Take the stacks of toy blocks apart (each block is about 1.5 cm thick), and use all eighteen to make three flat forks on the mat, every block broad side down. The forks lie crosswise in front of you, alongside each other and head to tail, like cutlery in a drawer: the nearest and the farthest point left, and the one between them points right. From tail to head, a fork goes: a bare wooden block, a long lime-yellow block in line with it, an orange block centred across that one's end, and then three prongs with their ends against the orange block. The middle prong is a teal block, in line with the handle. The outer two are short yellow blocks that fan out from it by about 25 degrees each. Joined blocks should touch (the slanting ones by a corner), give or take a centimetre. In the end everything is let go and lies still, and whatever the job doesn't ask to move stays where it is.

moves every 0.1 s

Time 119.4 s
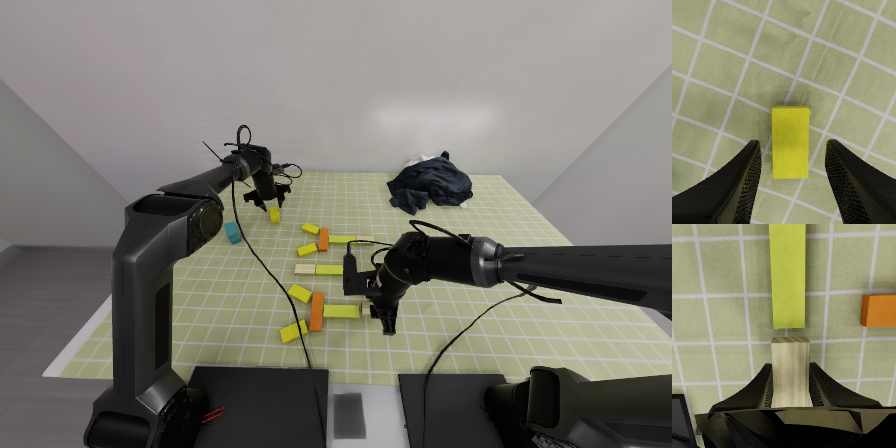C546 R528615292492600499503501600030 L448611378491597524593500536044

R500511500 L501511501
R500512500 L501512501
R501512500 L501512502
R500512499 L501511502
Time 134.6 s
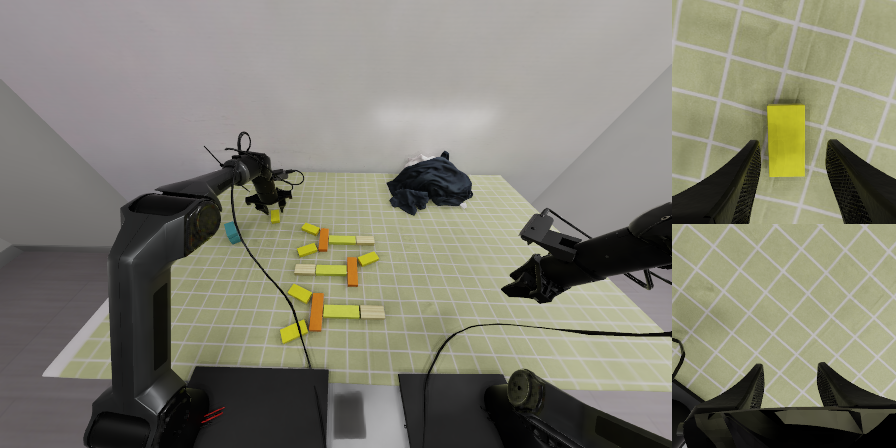C546 R602596299484597517576501565045 L449614377495597525597499524045

L496499501
hold
hold
hold
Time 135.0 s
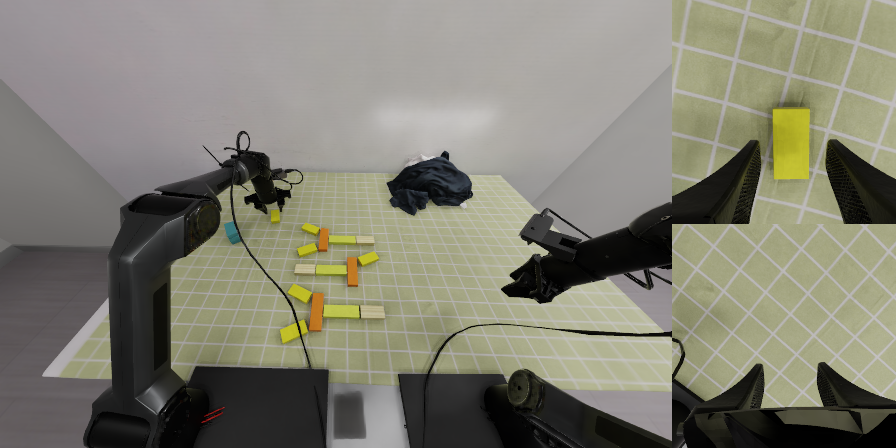C546 R602596299484597517576501565045 L448614378494597525597500524045

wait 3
L500502500
L501505501
L501508501
L501510501
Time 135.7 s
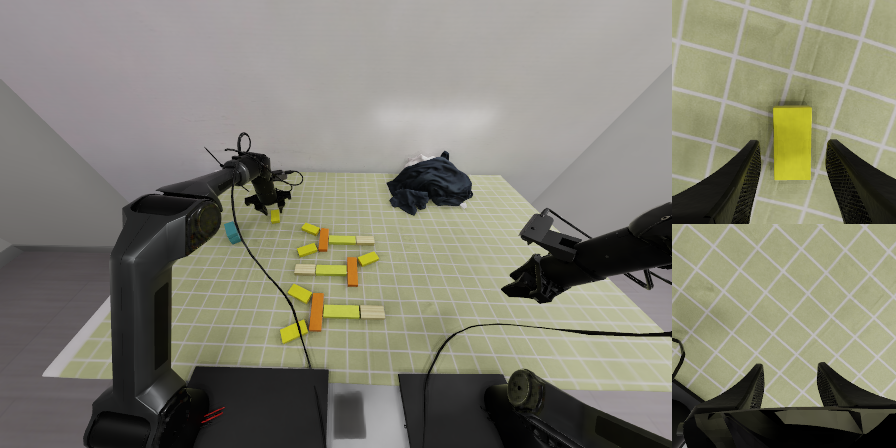C546 R602596299484597517576501565045 L448616377494597524597500525045

L501511501
L501510501
L501511501
L501511501
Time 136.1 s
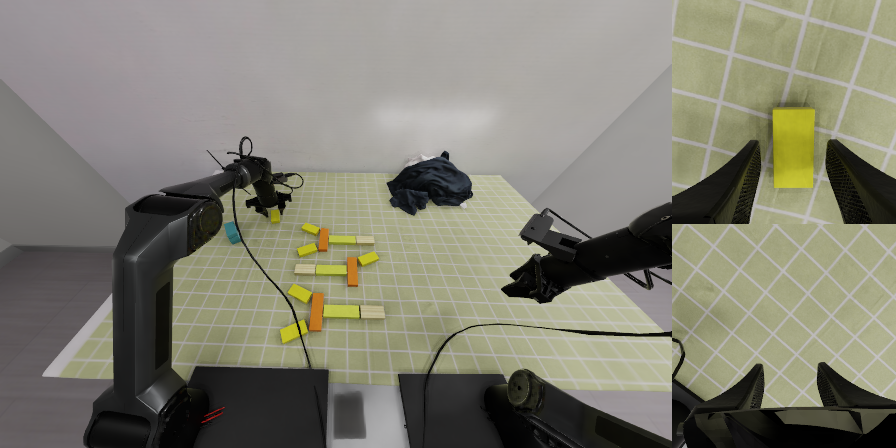C546 R602596299484597517576501565045 L448618377494597524597500525045

L501511501
L501507501
L501505501
L501503501
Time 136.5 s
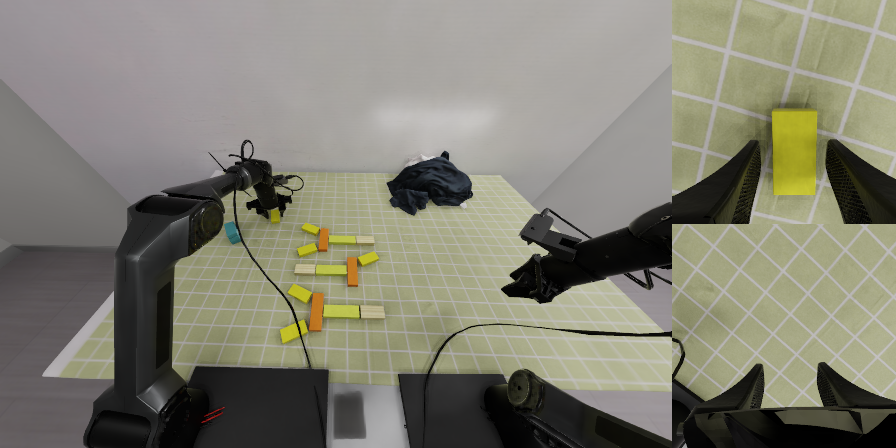C546 R602596299484597517576501565045 L448620377494597524597500525045

L502502501
L501502500
L501502500
L501502500
hold
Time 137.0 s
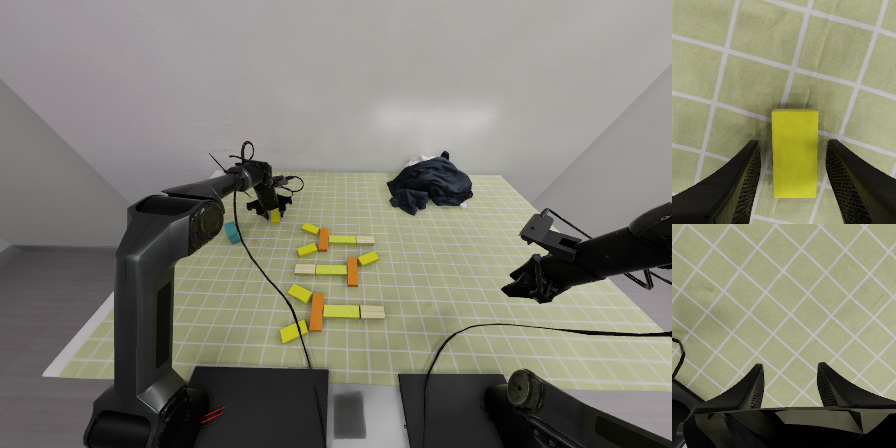C546 R602596299484597517576501565045 L448621377494597525597500525045

hold
hold
hold
L501499500501500500460
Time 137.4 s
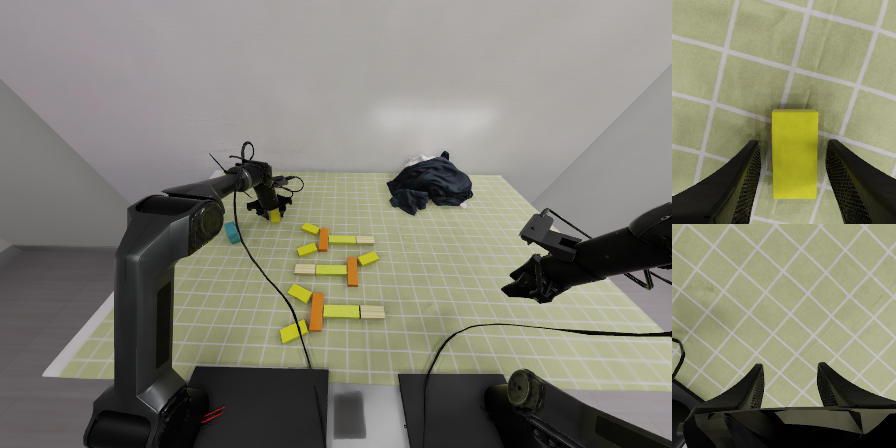C546 R602596299484597517576501565045 L448621377494597525597500525037

L501499500501500500460
L501498501501500500471
L501498500500500500472
L501498500500500500472
L501499500500500500472
L500493500
L500486501
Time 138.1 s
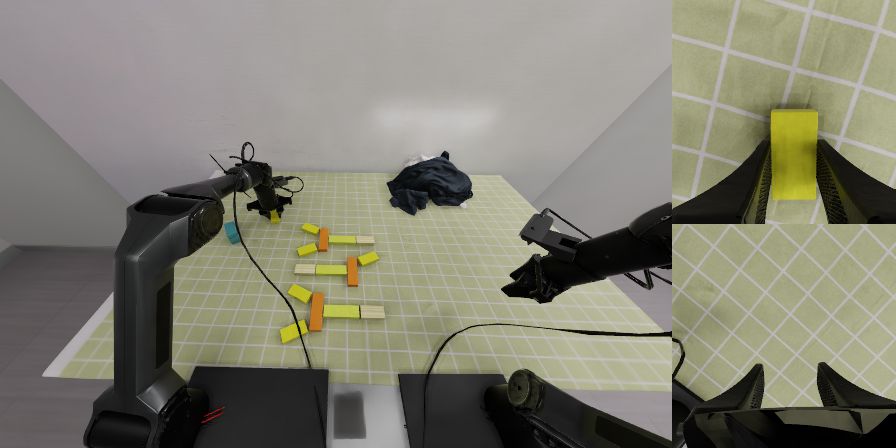C546 R602596299484597517576501565045 L448621377494597525597500525029

L505483496499505500490
L511482491498510501490
L520486483497516502490
L528491476495520502490
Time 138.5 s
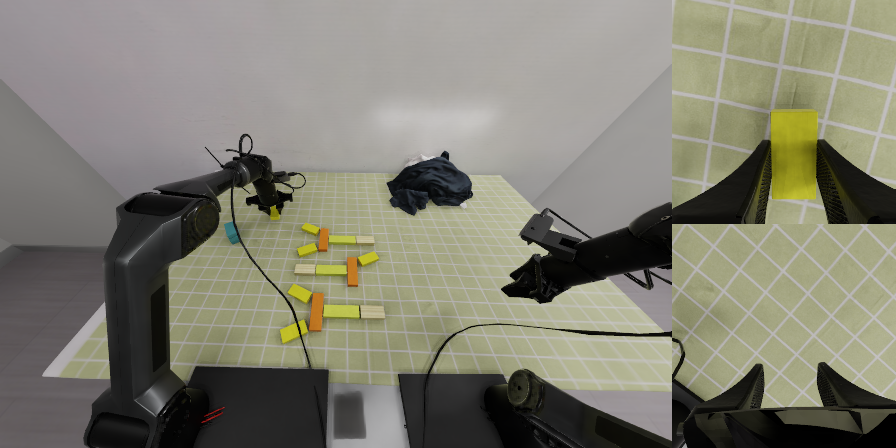C546 R602596299484597517576501565045 L451615375494597525599502515029

L533496472494521502490
L534498470493522502490
L534499470494522501490
L534499470494522501490
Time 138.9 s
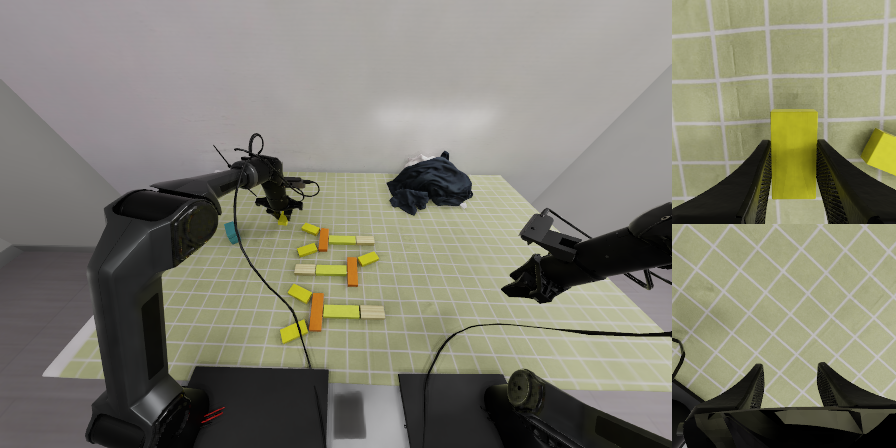C546 R602596299484597517576501565045 L461613366497598521599505490029

L533499470494522501490
L533499470495522500490
L533499469495522500490
L534499469495522500490
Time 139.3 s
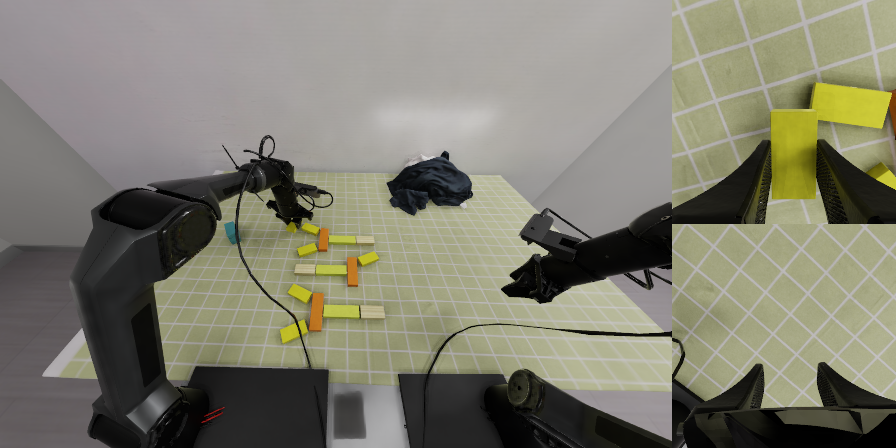C546 R602596299484597517576501565045 L471613357500598517594506465029

L534500470495523500490
L534500470495523500490
L533500469495523500490
L533501468495522499490
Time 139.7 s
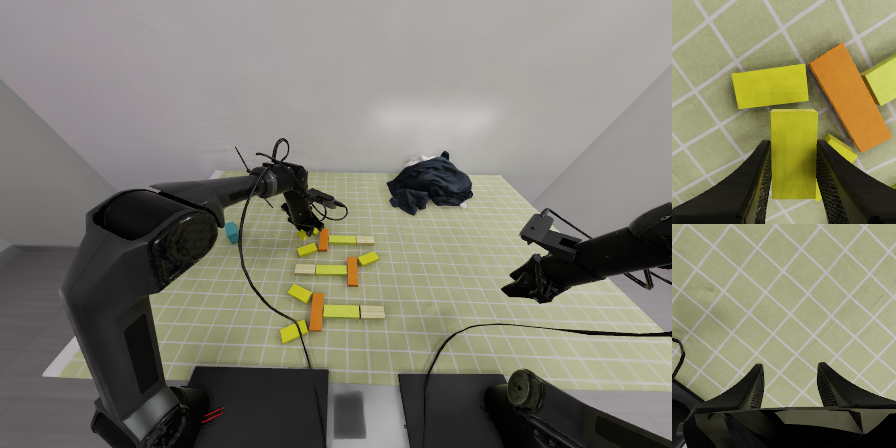C546 R602596299484597517576501565045 L482612349504599514582505442029

L533501468495522499490
L533501468495522499490
L532501468496522499490
L532501468496523499490
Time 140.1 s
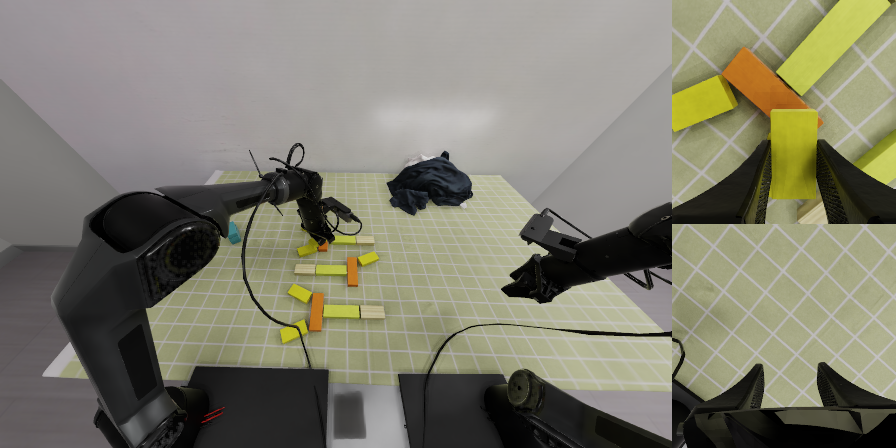C546 R602596299484597517576501565045 L492612340507599510565503424029

L532501468496523498490
L532501468496523498490
L532501468496522498490
L532501468496522498490
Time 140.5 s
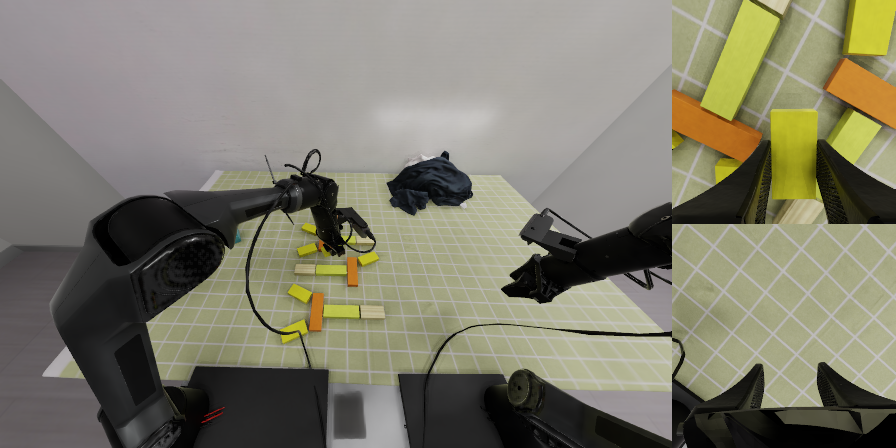C546 R602596299484597517576501565045 L503612332511599506543501410029

L532502468497522498490
L532502468497522497490
L532502468497523497490
L532502468497523497490
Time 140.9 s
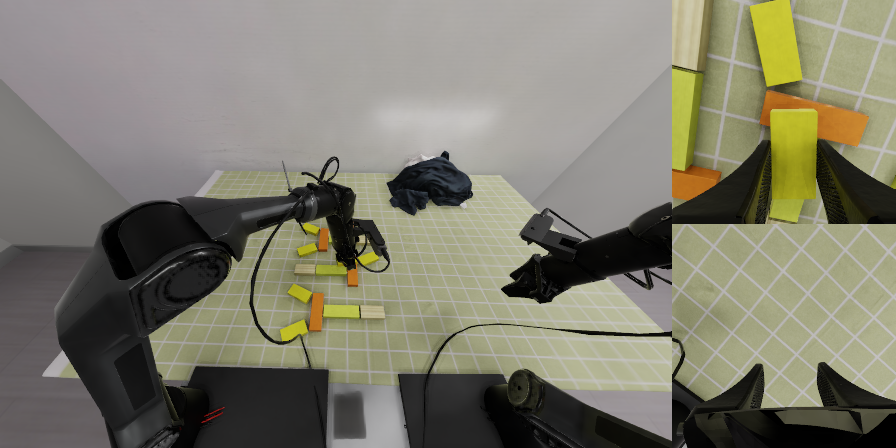C546 R602596299484597517576501565045 L513612323515599502519499402029

L530503469497523497490
L528503472498521497490
L520504480498515498490
L517504484498515498490
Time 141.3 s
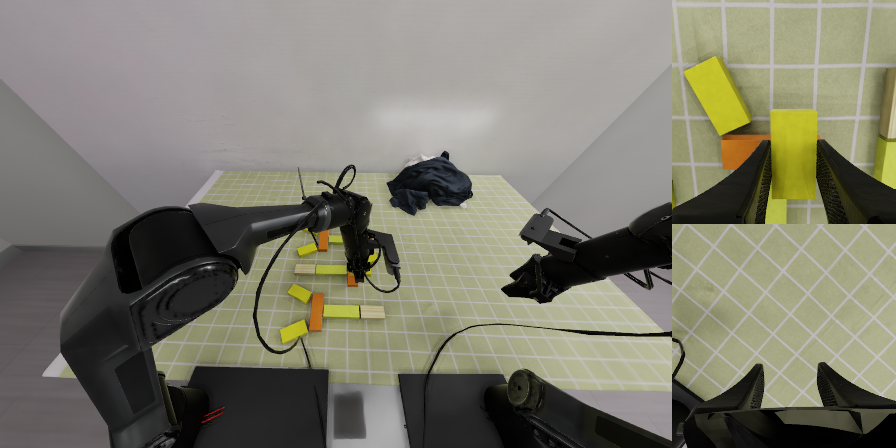C546 R602596299484597517576501565045 L521612316517598499497499400029

L515504486498516497490
L512503488498514498490
L512503488498515497490
L511503488498516497490
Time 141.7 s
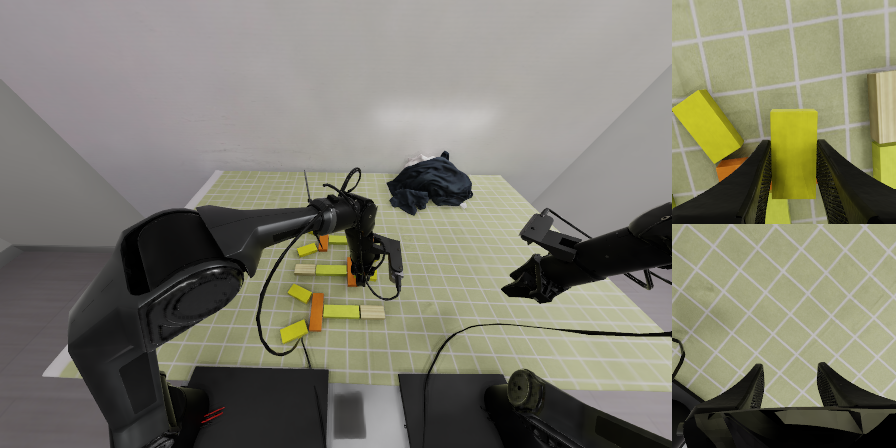C546 R602596299484597517576501565045 L524613313520598496482500402029

L509504489498514498490
L508504490498515498490
L508503490498516497490
L507503491498513497490
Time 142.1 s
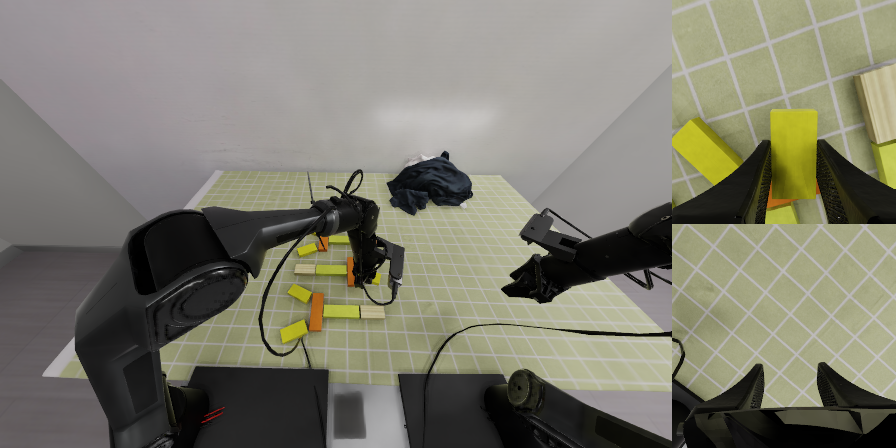C546 R602596299484597517576501565045 L526613312521597494466502406029

L507503491498511498490
L508504490498510498490
L507504491497507499490
L505503493497505499490
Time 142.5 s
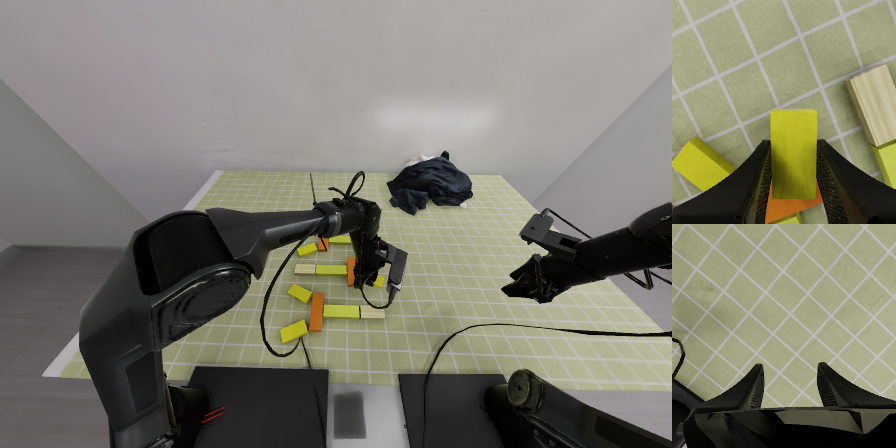C546 R602596299484597517576501565045 L528614310523597492457503410029

L503502494497502499490
L502502495497501500490
L501502495497501500490
L501502495497501500490
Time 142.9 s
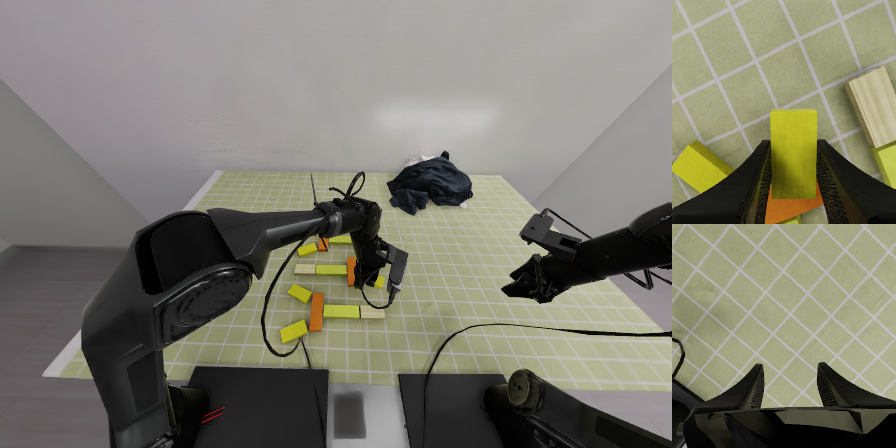C546 R602596299484597517576501565045 L528614310523597491457502410029

L501502496
L501502497
hold
hold
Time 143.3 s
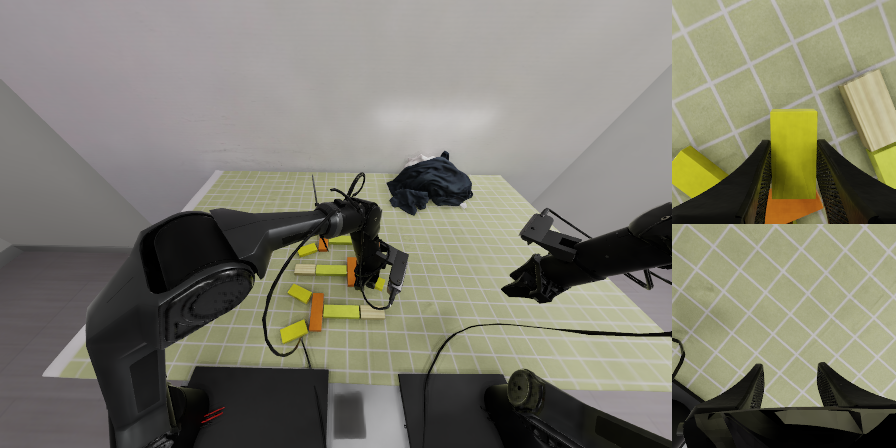C546 R602596299484597517576501565045 L528614309523597489456500410029

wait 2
L501502500
L501505500
L501509501
L501511501
L501512501
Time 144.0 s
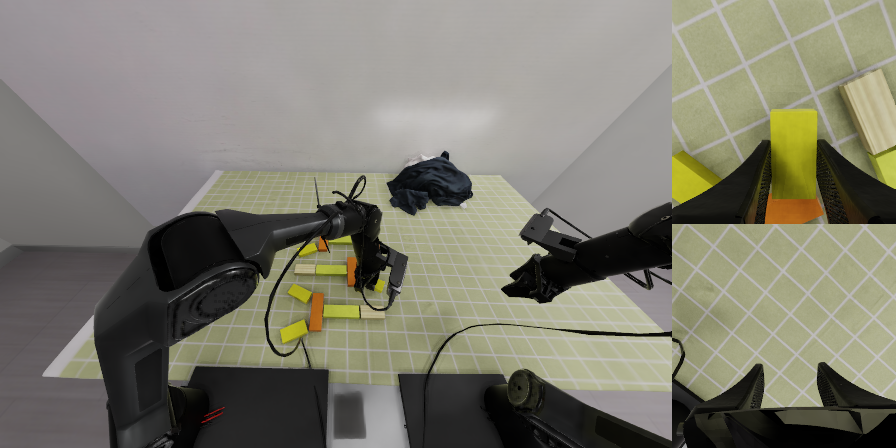C546 R602596299484597517576501565045 L528616309522597488455499410029

L500512501
L500511501
L500511501
L500511501
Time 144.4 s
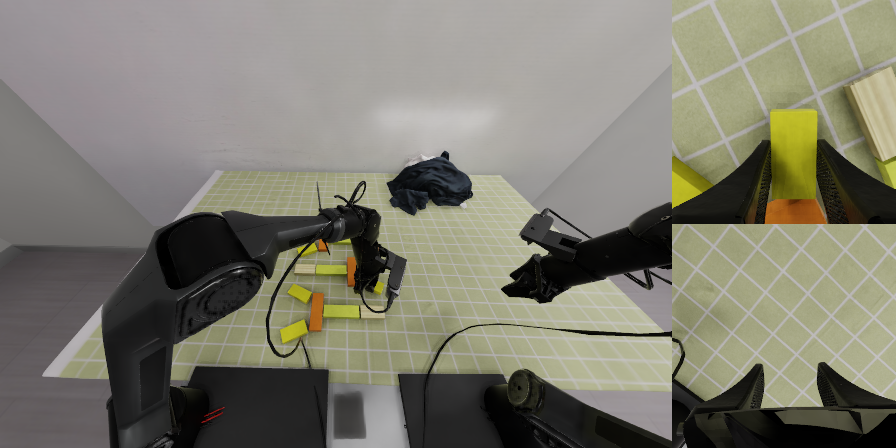C546 R602596299484597517576501565045 L528619309522597488455499411029

L499509501
L499507501
L500504501
L500503501
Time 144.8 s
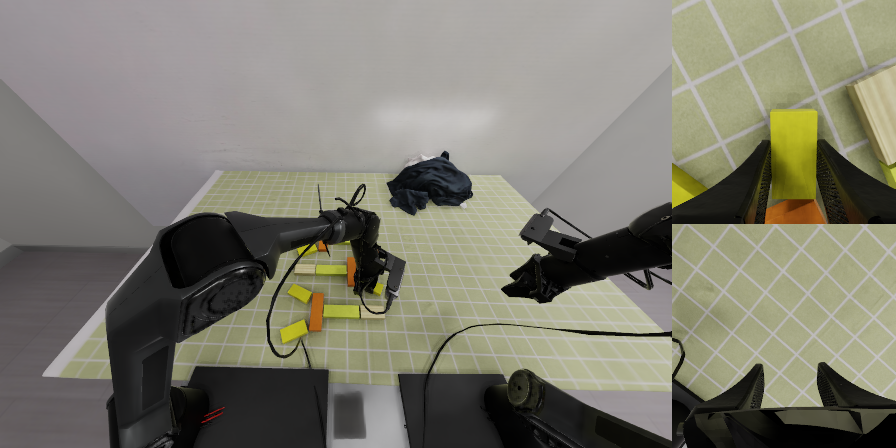C546 R602596299484597517576501565045 L528621309522597488455499411029

L500503501
L500503501
L499502501
hold
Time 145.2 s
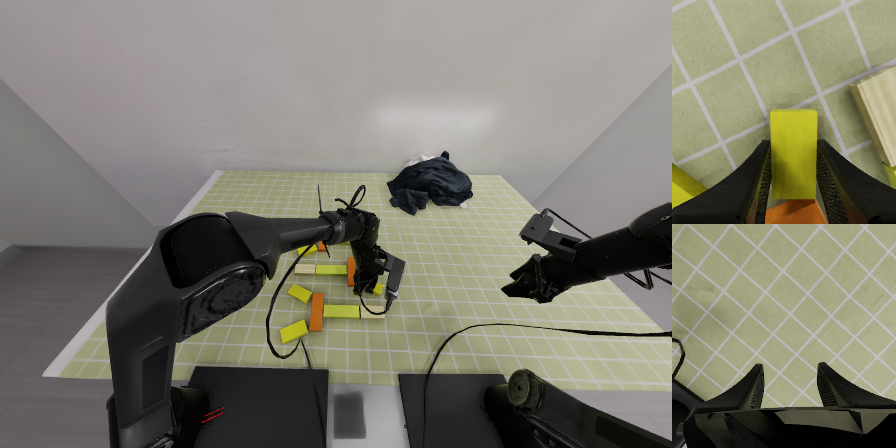C546 R602596299484597517576501565045 L528621309522597489456500410029

hold
hold
hold
L500500500500500500517
L500500500500500500517
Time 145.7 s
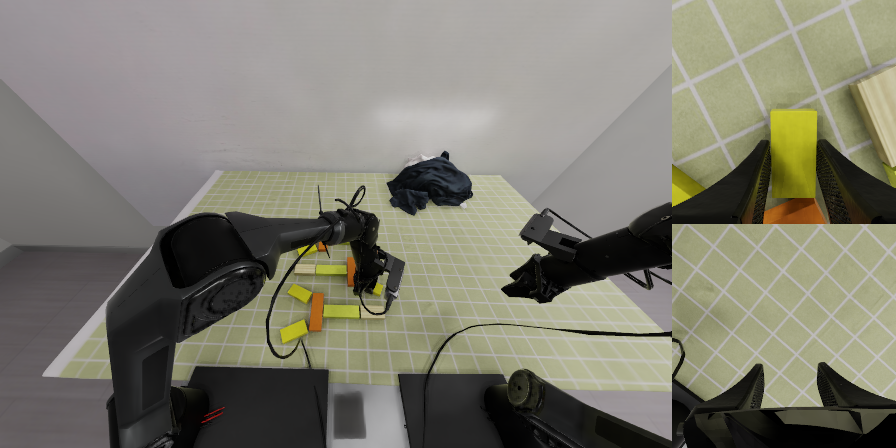C546 R602596299484597517576501565045 L528621309522597489456500410037

L500500500500500500514
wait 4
L500494500
L500488500
L499480501
L498472502
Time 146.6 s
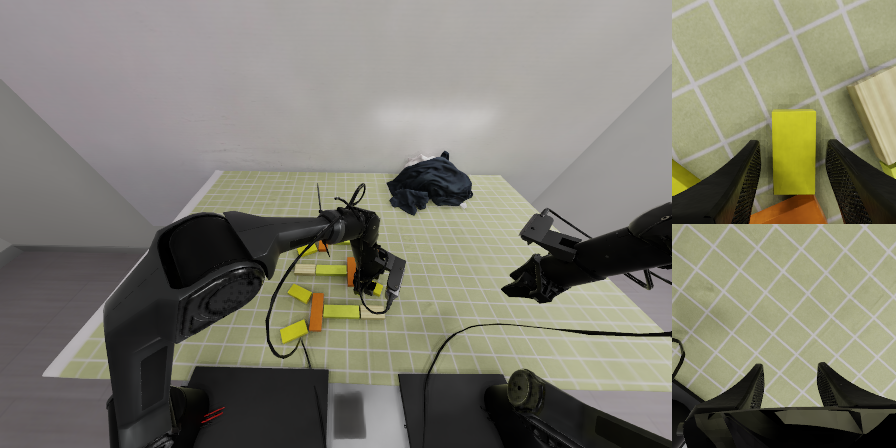C546 R602596299484597517576501565045 L529619309523597489455500411045

L486471506500495501500
L475475510499490503500
L463481515498483505500
L456486517497478506500
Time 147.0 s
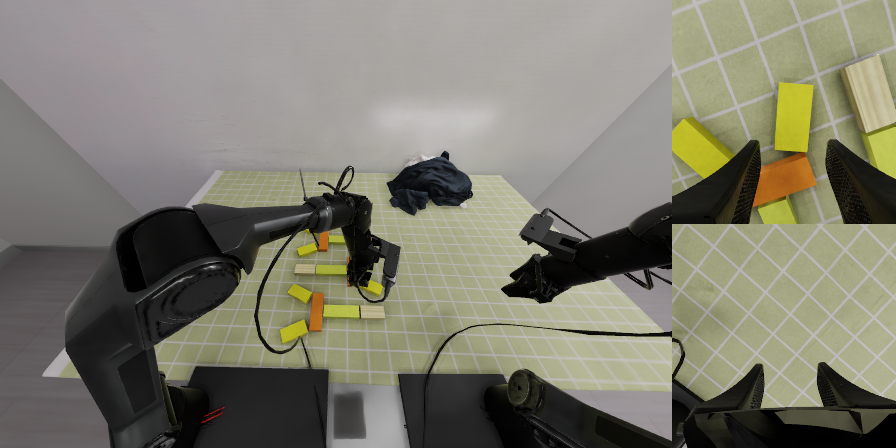C546 R602596299484597517576501565045 L522612312523597490466498406045

L453490517497476507500
L453491516498475507500
L454492516498475507500
L454492516498475506500
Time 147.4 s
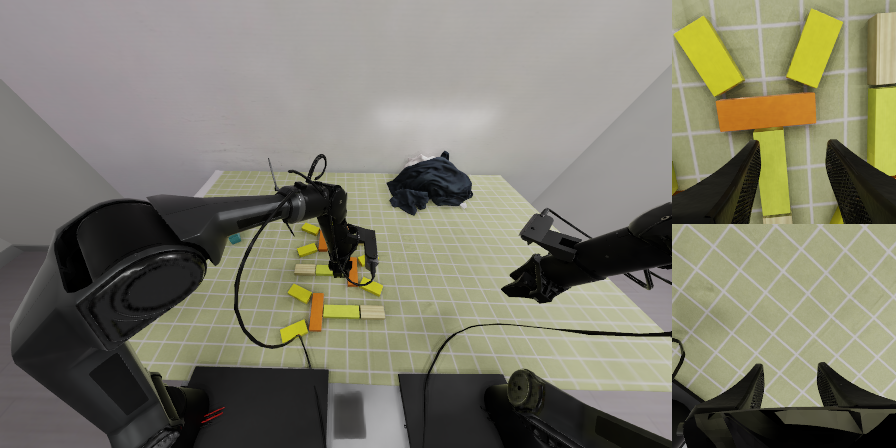C546 R602596299484597517576501565045 L509609317519598493494494400045

L453493517498475506500
L453493516498475506500
L453494516498475506500
L453495515498475506500
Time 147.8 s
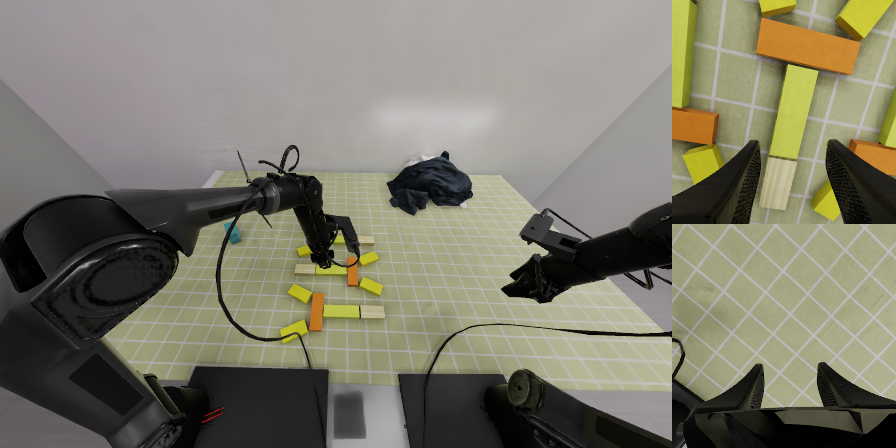C546 R602596299484597517576501565045 L495608322516599496522493403045

L453495515499475505500
L452495515499475505500
L453495515499475505500
L453496515500475505500
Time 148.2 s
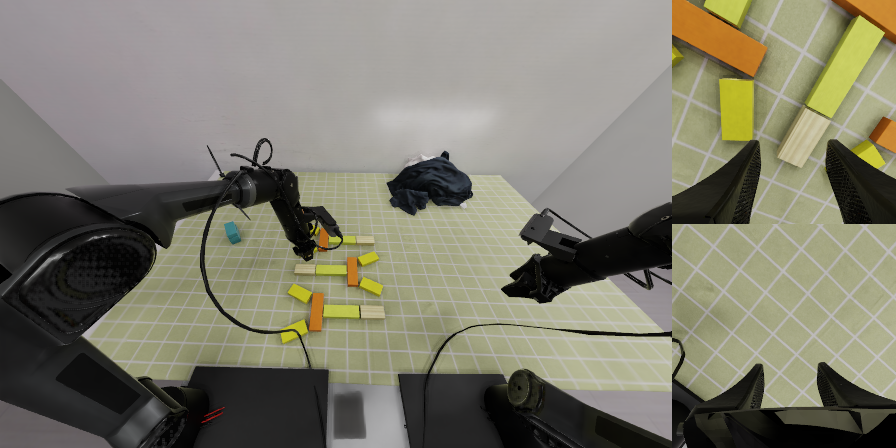C546 R602596299484597517576501565045 L482607327513599499549493413045

L453496515500475505500
L453496515500475504500
L453496516500474504500
L453496515501474504500
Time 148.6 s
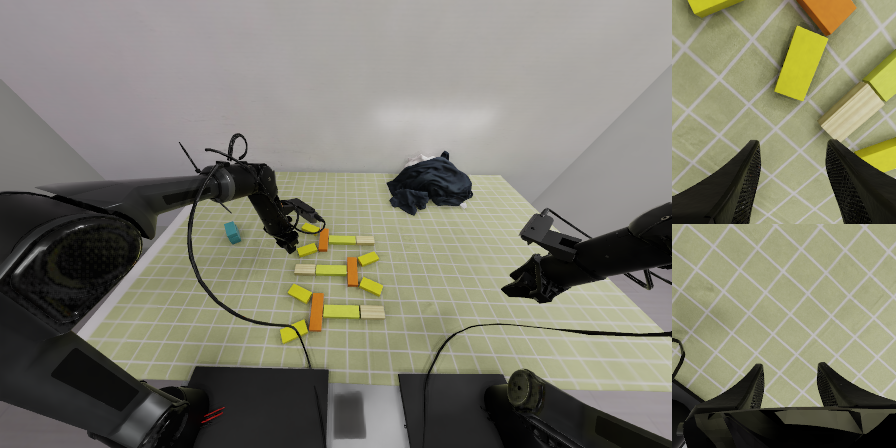C546 R602596299484597517576501565045 L468606332509600502572494431045

L453496515501475504500
L454497515501475504500
L454497516502475504500
L454497517502474503500
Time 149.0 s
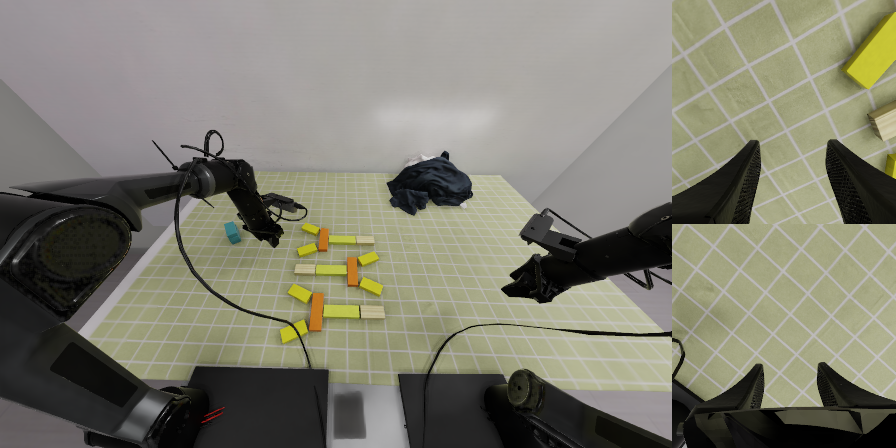C546 R602596299484597517576501565045 L454606336506600503588497453045

L453497519503474503500
L453498520503474503500
L453499520503475503500
L453499519503475503500
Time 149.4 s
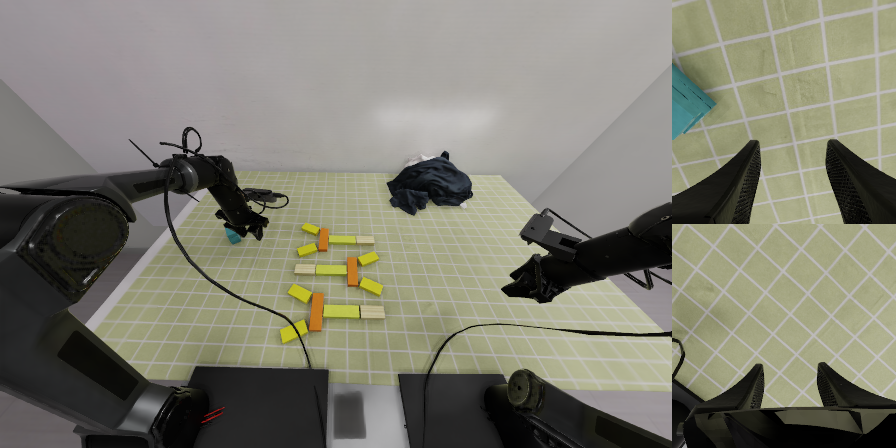C546 R602596299484597517576501565045 L441606341502600506598499481045

L456499518504475503500
L461499516504476502500
L472499512503483502500
L476499511503482502500
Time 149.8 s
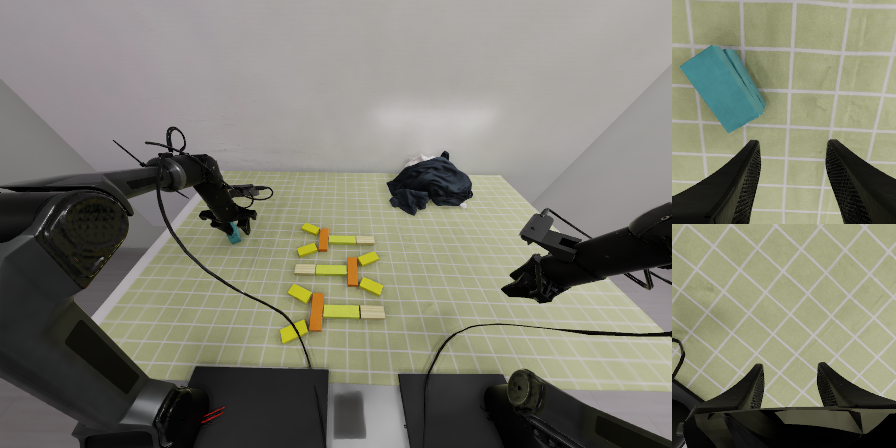C546 R602596299484597517576501565045 L431607345500600509600500504045

L478498510504481502500
L480498509504484502500
L481498508504483502500
L482498508504482502500
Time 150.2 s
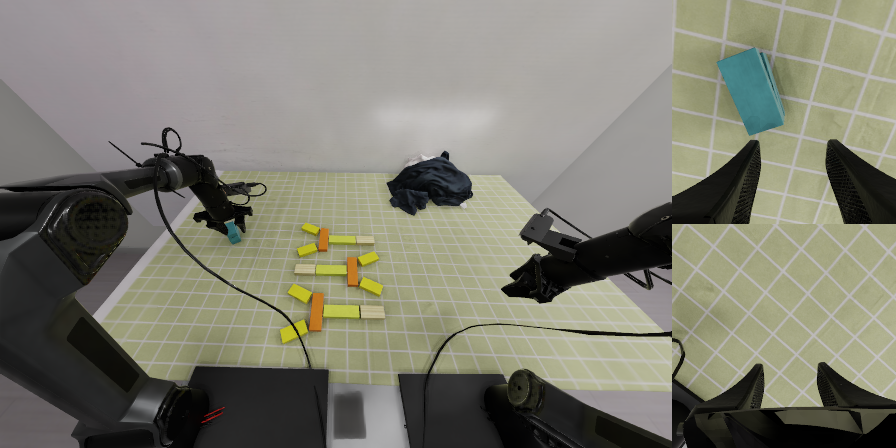C546 R602596299484597517576501565045 L427607347497599511597500523045

L485498507503484502500
L485498507504483502500
L485498507504482502500
L487498506504486501500
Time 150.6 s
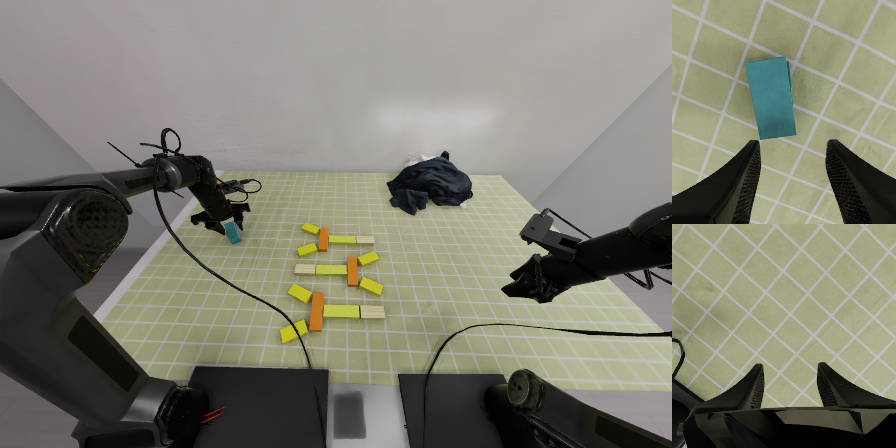C546 R602596299484597517576501565045 L425607348495599513591500540045

L486499506503487501500
L486499506503488501500
L488499504502491502500
L490498504502495502500
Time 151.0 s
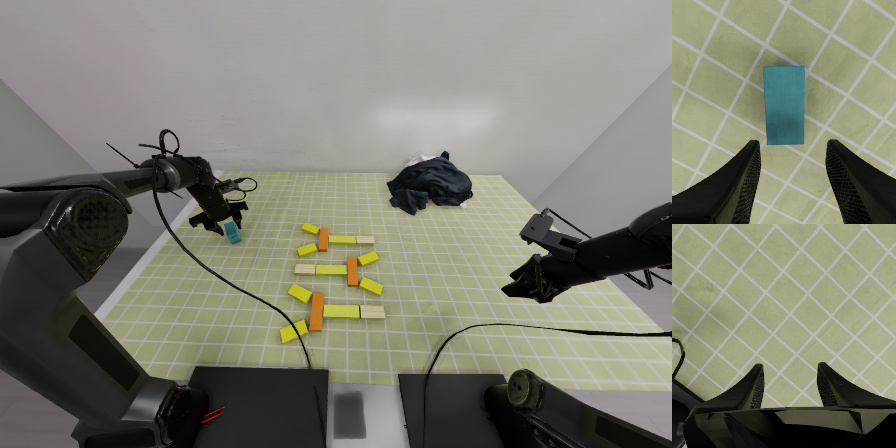C546 R602596299484597517576501565045 L423608349494599514587499550045

L491497504502498502500
L492497504
L493498503
L493498503
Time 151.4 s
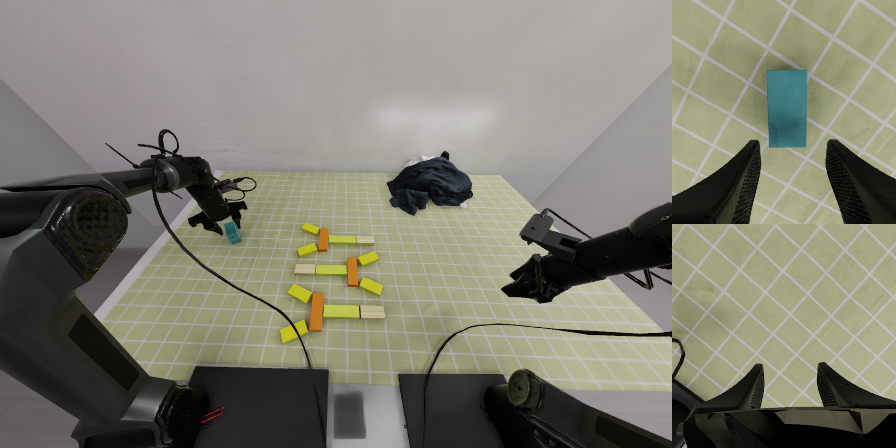C546 R602596299484597517576501565045 L422608349493599514586499551045

L494498503
L496498502
L498499501
hold
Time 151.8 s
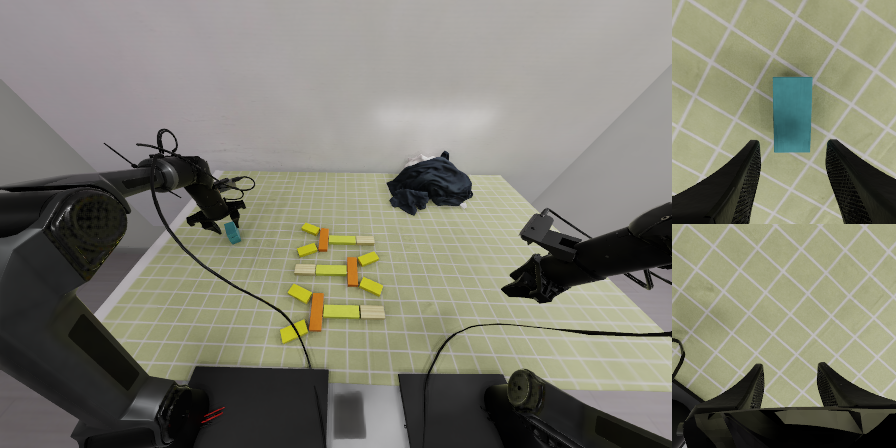C546 R602596299484597517576501565045 L421607350492598515586499551045

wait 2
L500502501
L500505502
L500508502
L500510501
L500510500
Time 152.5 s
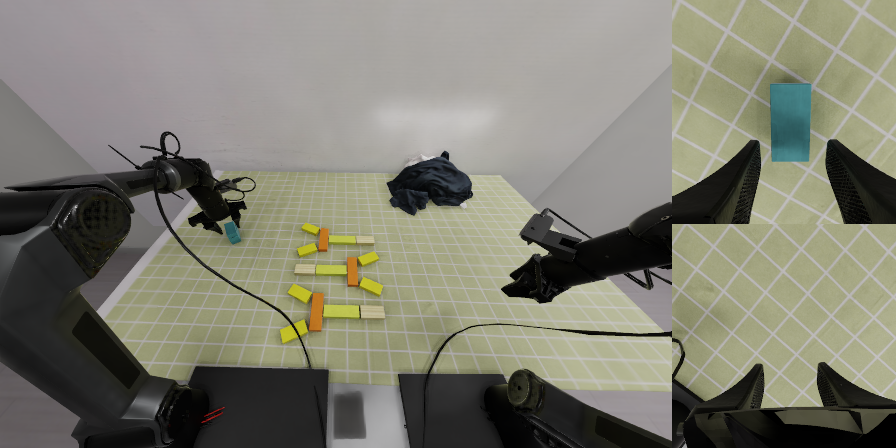C546 R602596299484597517576501565045 L421609351492598516586499551045

L501510498
L501511497
L501512496
L501511496
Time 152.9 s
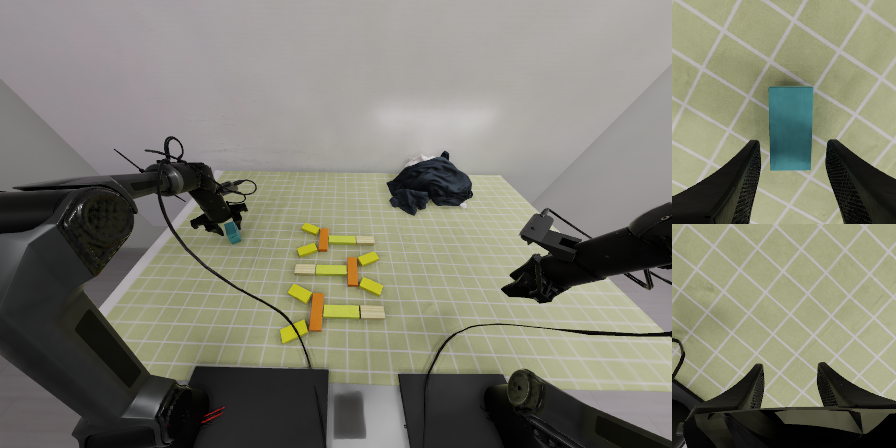C546 R602596299484597517576501565045 L420612351492598517586499551045

L501508496
L501505496
L501504496
L501503496
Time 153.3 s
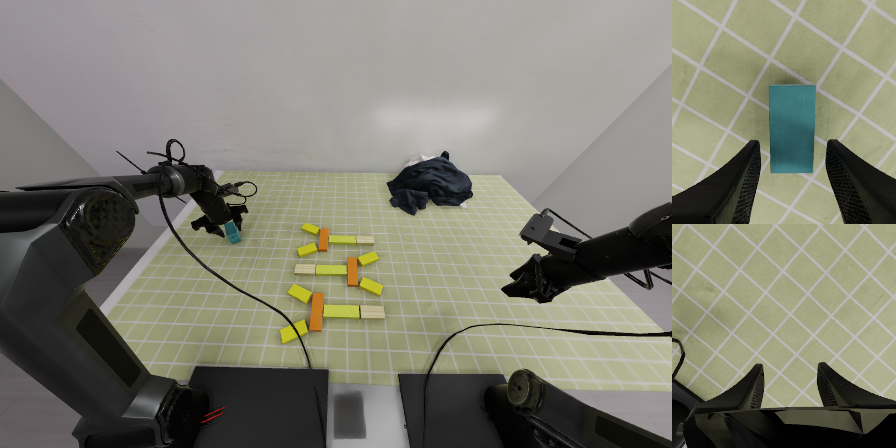C546 R602596299484597517576501565045 L420613351492598516586499551045

L501503497
L501501499
hold
hold
hold
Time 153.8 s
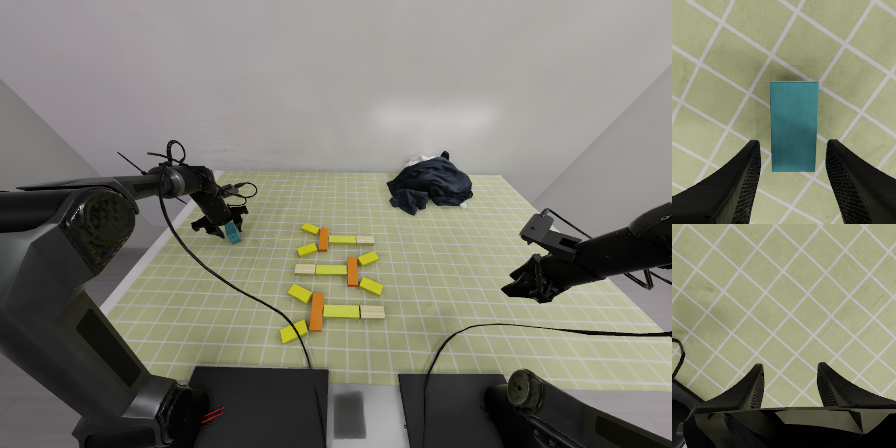C546 R602596299484597517576501565045 L421613350492598516586499551045

L501500500500500501460
L501500500500500501460
L501500500500500500471
L501500500500501500472
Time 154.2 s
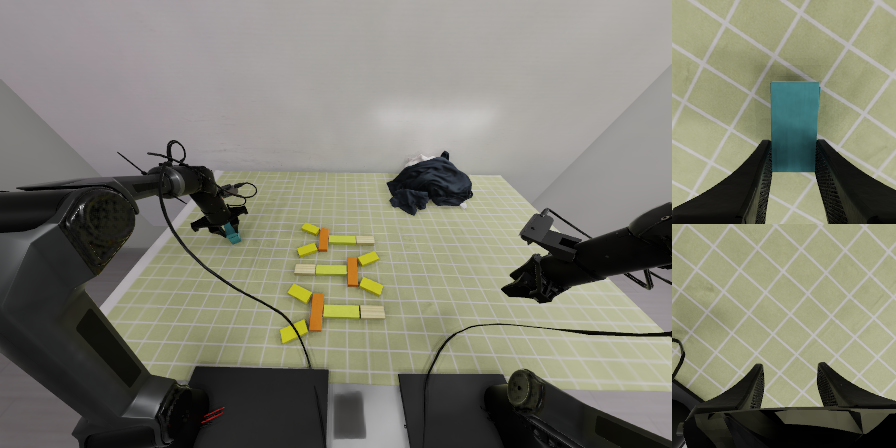C546 R602596299484597517576501565045 L420613350491598515586500552028

L501500500500501500472
L501500500500501500472
L501494500
L501488500
L508486500499505500490
L515484501499511500490
L522485501498518501490
L525488501497522501490
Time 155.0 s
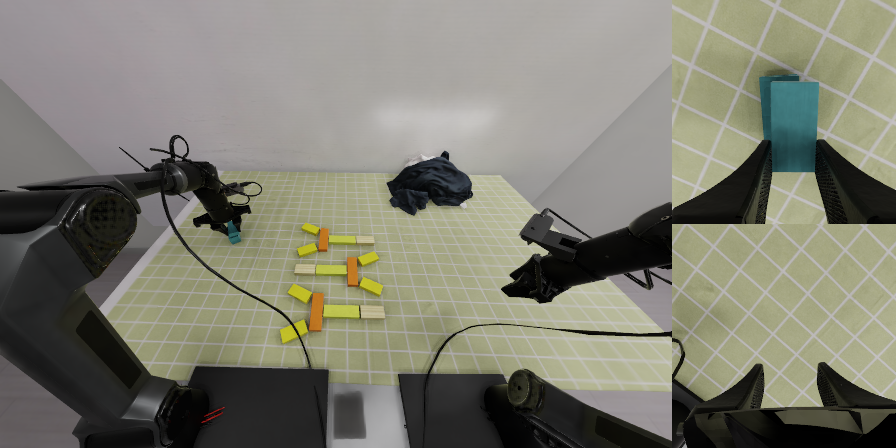C546 R602596299484597517576501565045 L424611350491599514592502540028

L527490501497524500490
L528492500498524499490
L528493500498524499490
L528493500498525499490
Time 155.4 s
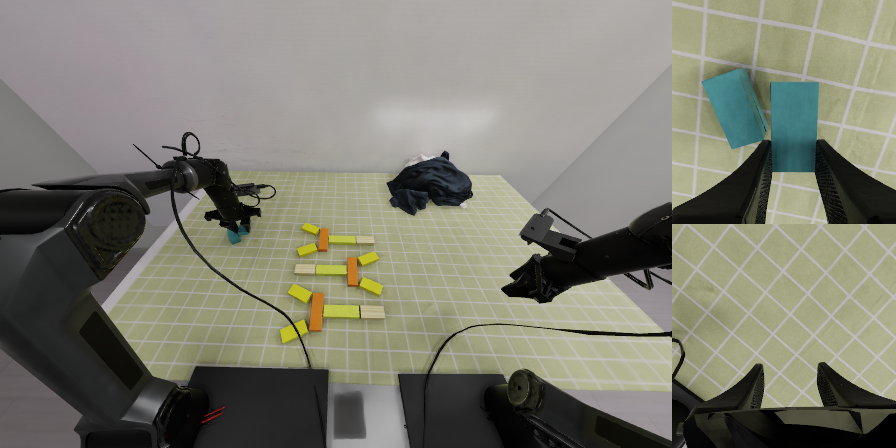C546 R602596299484597517576501565045 L432610350495599512599503513028

L528493501498525499490
L528494501498525499490
L528495500498525499490
L528497500497525499490
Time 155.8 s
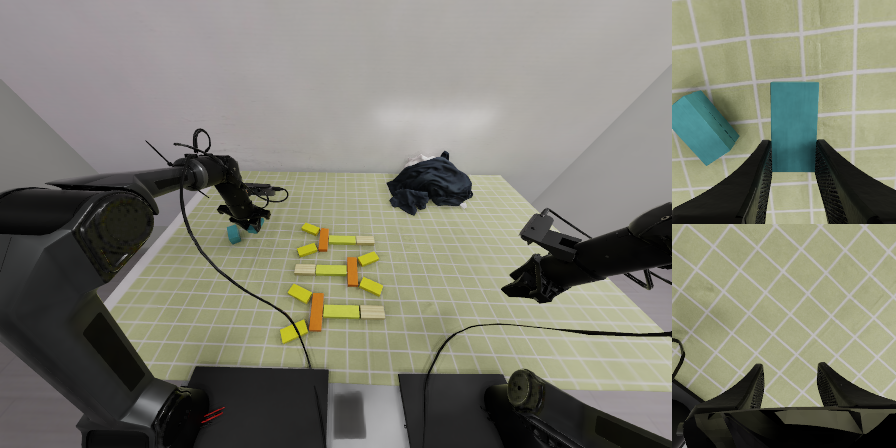C546 R602596299484597517576501565045 L440609351498599512599503485028

L528498499497525499490
L528499499498525499490
L528499499498525498490
L528499500498524498490
